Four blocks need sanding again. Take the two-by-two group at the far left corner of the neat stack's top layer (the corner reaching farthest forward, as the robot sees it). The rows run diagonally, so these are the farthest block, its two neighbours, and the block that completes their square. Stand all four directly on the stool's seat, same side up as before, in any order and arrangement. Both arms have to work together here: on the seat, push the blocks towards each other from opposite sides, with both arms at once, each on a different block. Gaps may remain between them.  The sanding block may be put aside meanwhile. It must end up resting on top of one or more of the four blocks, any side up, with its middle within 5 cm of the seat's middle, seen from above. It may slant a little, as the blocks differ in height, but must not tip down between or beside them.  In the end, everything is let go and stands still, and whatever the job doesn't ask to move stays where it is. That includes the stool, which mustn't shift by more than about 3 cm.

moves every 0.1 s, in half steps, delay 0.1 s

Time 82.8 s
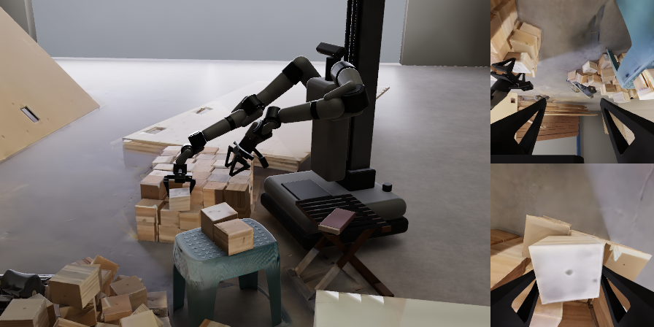C520 R429713730494598482401492488085e507624772 L483662674441580488520501402089e588589650

R496466493
R488458495
R483452498
R484452502
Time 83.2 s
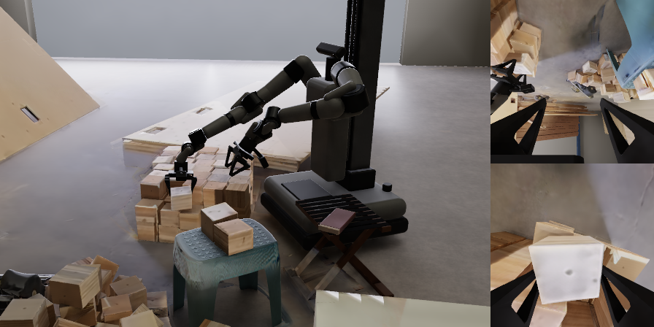C520 R431708727497598482401494487085e507620771 L483662674441580488520501402089e588589650

R484452504
R484446502
R485440500
R486432495e494474526
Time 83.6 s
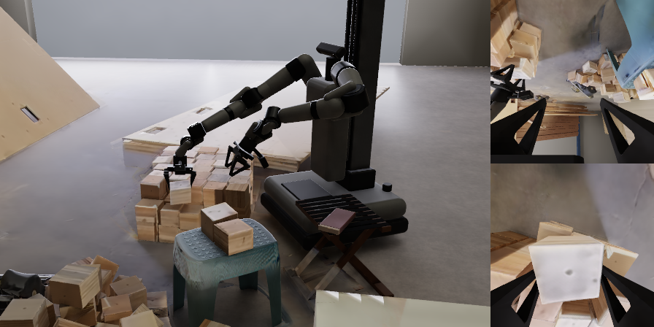C520 R430700727496598482401494488085e506615773 L483662674441580488520501402089e588589650

R484428496e494472526
R487430499
R490430501
R503444503500492502490
